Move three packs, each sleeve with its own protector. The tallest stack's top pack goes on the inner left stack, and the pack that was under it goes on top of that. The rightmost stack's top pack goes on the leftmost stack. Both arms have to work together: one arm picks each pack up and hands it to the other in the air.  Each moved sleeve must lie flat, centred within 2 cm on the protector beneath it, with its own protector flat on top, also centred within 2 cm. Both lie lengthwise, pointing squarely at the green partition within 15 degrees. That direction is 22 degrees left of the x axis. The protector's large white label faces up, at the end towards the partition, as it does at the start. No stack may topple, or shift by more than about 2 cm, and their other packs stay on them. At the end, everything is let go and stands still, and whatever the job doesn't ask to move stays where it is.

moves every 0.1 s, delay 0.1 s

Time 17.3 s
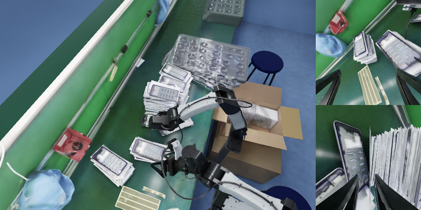C556 R500746400475571565508434575030 L497711324418548531556558559098

R499496500
R499498499
R499499499
hold
hold
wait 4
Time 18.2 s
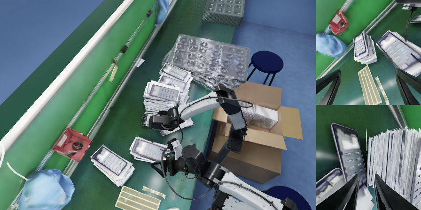C556 R500745400474570567509433574030 L497711324418548531556557560098

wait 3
R498506506
R496511511
R494516516
R494520518
R496525518
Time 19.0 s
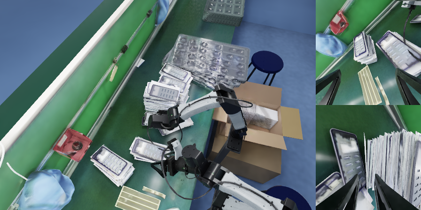C556 R498744402472569567511433574030 L497711324418548531556557560098

R499526512499499496500
R501530509499498494500
R502532508499498493500
R502534509499498493500
R503534510498499493500
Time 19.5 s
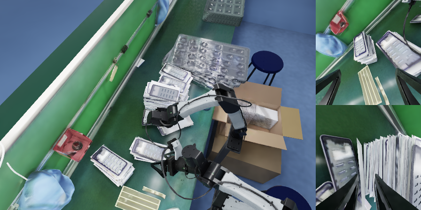C556 R496744405470567567513433573030 L497711324418548531556557560098

R504532508498499493500
R504531508498499494500
R503531508498499494500
R504531506498499494500
R505530505498499493500
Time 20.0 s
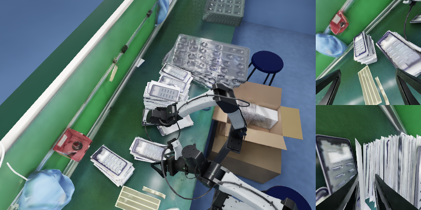C556 R495746407470567568513433573030 L497711324418548531556557560098

R505528503498498493500
R506527503498498493500
R506527503498499493500
R506527503498499493500
R506524503499499494500
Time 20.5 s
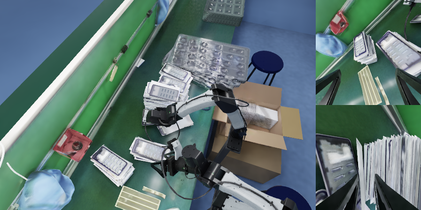C556 R495748408471568567512433573030 L497711324418548531556557560098

R504515502499499496500
R501505500
R498498500
R498497500
R499498500
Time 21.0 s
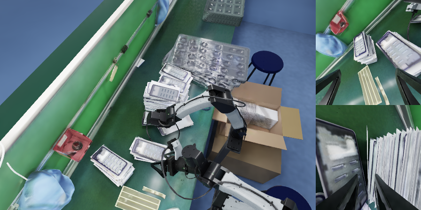C556 R496754408474571566508433574030 L497711324418548531556557560098

R499498500
R499498500
R499498500
R499498500
R500498500
R499498500
R499498500
R499498500
R500498500
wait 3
R499498500
R500498500500500501470
R500498500500500501470
R500498500500500501489
hold
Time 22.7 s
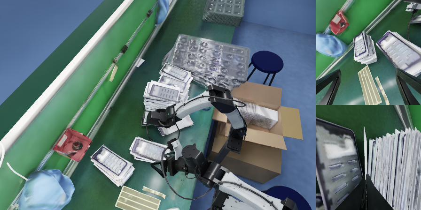C556 R496754409474570566508433574000 L497711324418548531556557560098

hold
hold
hold
hold
hold
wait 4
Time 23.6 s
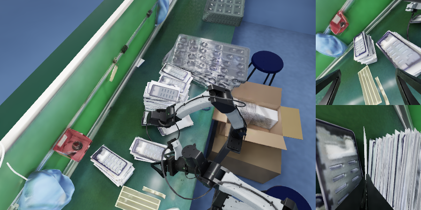C556 R496754409473570566508433574000 L497711324418548531556557560098

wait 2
R500497498
R500495496
R500489492
R499483489
R498477484
R496474482
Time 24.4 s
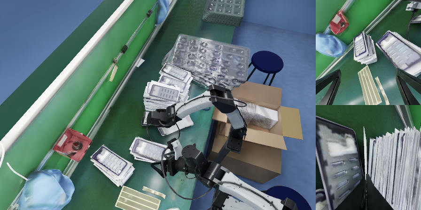C556 R497752407474571565508434575000 L497711324418548531556557560098

R497478487
R499485494
R501491499
R500493500
R498492500
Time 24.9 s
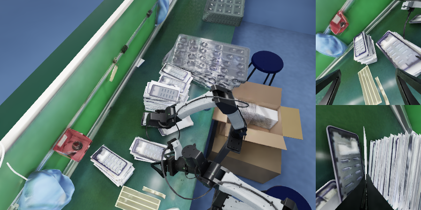C556 R496748403473572564508435576000 L497711324418548531556557560098

R498492500
R497493500
R499495500
R499497500
hold
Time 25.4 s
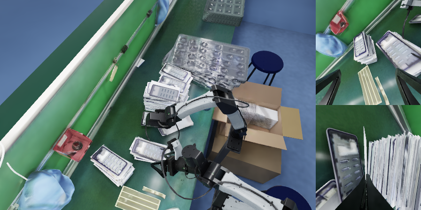C556 R496746403473571565508434575000 L497711324418548531556557560098

hold
hold
hold
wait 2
R500497499498503500500
R500491498495505502500
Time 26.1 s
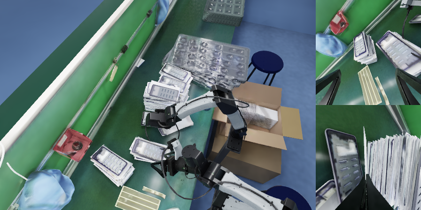C556 R496746403473570566509434574000 L497711324418548531556557560098

R500483495491509504500 L502502505498501503500
R502481492487511504500 L505503510496502505500
R504478490483514504500 L509506519492504510500
R506478489481515504500 L511511523489504514500
R509485490480517503500 L513515526486503516500
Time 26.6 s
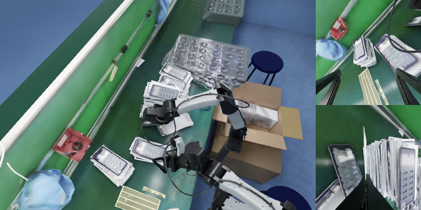C556 R492733401472573562525443578000 L500711329417544534556562555098

R512493491479517501500 L512513526485502519500
R513501492478517500500 L510508526486501521500
R512507494478517500500 L509505524486501523500
R511512496478518500500 L509503524487501523500
R509512496478518501500 L511502525487501523500
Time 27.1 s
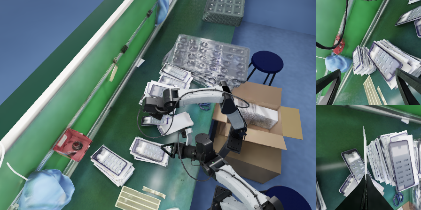C556 R493721398473582551546465581000 L507718344413534536546582534098

R506512496478518501500 L512501526488501523500
R505511496478517502500 L512501526488502523500
R504510496478517503500 L512500525488502523500
R505511495478517502500 L513499525489502523500
R503511495482512501500 L509495515494501517500
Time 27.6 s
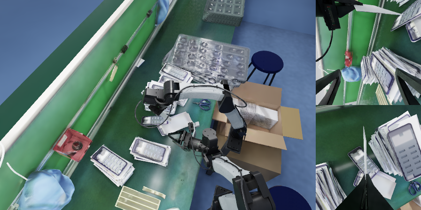C556 R494718397475589537565488575000 L514723358410519539525596513098

R501510495484510501500 L508495512495501515500
R501513496486508500500 L507493509496501514500
R501511496487508500500 L508500511494501513500
R500510498489507500500 L508501510494501510500
R500509498492504499500 L506498507496501509500
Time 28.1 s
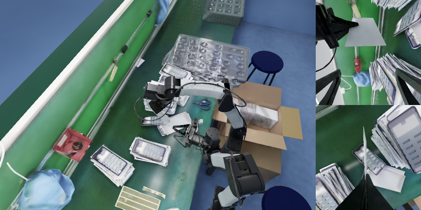C556 R495717396474593528575501567000 L517724366409508542509600501098

R500510499494502498500 L505495506498500508500
R500510499495501498500 L505497507498501507500
R500510500495501498500 L505498507498501506500
R500510500496500498500 L505498506498501505500
R500510500497500498500 L505498507498501505500
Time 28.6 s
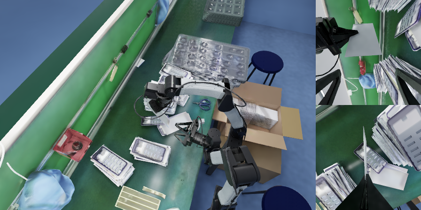C556 R495717396474593525577504564000 L519724369410502543501600496098

R500510500498500497500 L504499506498501505500
R500509499 L503500503499500503500
R500508500
R500503500
R500498501
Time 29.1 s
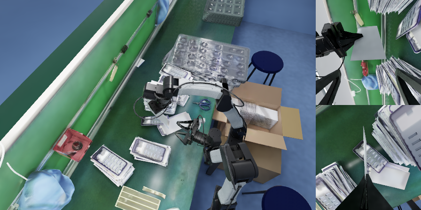C556 R495720396477595522577504564000 L520724371410500544497600494098

R500497501
R500497501
R500497501 L500502499
R500497501 L500502499
R500497500 L500502499
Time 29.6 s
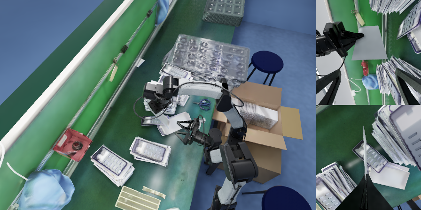C556 R495720396477595522577504564000 L520723371410499544496600495098

R500497500 L500502499
R500498500 L500502499
L500502499
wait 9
L494500507501499499500
L488499513502498497500
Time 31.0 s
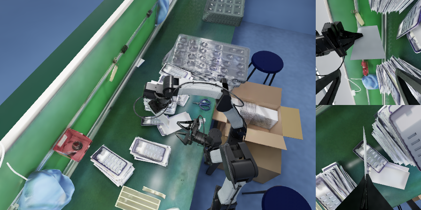C556 R495719396476595522577504564000 L520724371410499544496600494098

L481498518502498497500
L478495518503499498500
L479497515
L486500512
L489498512501503499500
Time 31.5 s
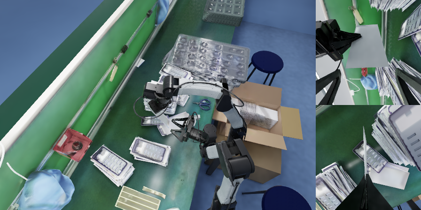C556 R495719396476595523577504564000 L514724374409501540498600495098

L490496512502503499500
L489495511503502499500
L490496511502502499500
L492496510
L492496511
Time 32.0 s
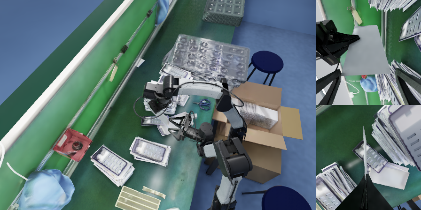C556 R495719396476595523577504564000 L511725376409501541499600494098

L491496511
L493496510
L495496508
L497496507
L497495506
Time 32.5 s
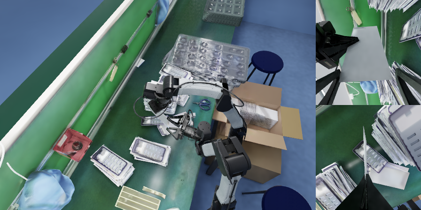C556 R495719396476595523577504564000 L509725378409502542499600494098

L497495506503501500500
L497495506503501500500
L497495505
L498497502
hold
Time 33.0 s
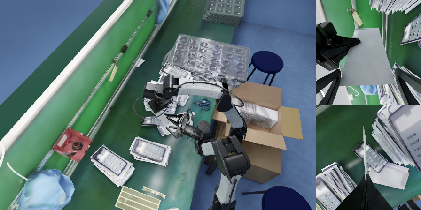C556 R495719396476595523577504564000 L508724379409501542499600496098

hold
hold
hold
L500499500500500500480
L500499500500500500480
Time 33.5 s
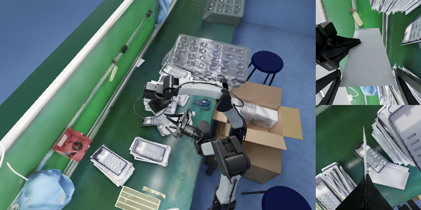C556 R495719396476595523577504564000 L508724380410501543499600496094

L500499500500500500488
L500499500500500500495
L500499500500500500495
L500499500500500500495
L500499500500500500505
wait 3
R500500500500500501534
R500500500500500501534
R500500500500500500522
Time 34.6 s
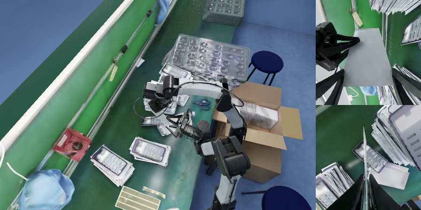C556 R495719396477595523577504564022 L508724380410501543499600496084

hold
L500498500
L500498499
R501493499 L500498499
R503488498 L500498499
R505478495 L502503496502499500500
R508473494 L503507493503499499500
R507482494 L503509489508498496500
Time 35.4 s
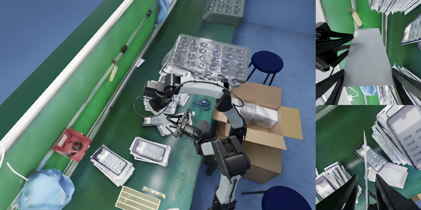C556 R495714396474594523577506564033 L508724380410501543499600496084

R507498494500500496500 L503512485511497492500
R506513495499500493500 L502511482516496489500
R503516496499500494500 L500507481520494486500
R501515496500500495500 L499503479522494485500
R500514496500500495500 L498502478523493484500
